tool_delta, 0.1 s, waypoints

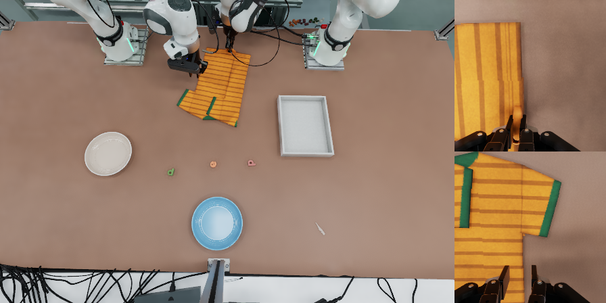R -143 844 657, 0 100 2, -98 -1 21, 31. L 24 909 864, 0 100 1, 22 -1 98, 12. Camera 930, 1 95 32, 100 -1 0

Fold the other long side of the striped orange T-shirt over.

R501496499500502500499 L496498496502499500488
